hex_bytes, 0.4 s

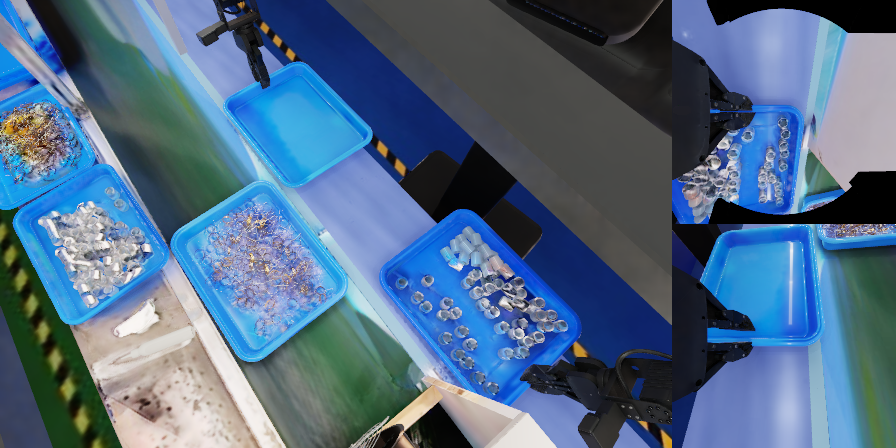R -225 853 836, 17 94 -29, -57 33 75, 21. L 407 837 4, -43 90 8, -55 -34 76, 4. Camera 866, 0 92 39, 100 0 0

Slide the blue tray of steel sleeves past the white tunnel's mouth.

800800800800800800CAE86A66979781780380DFF7
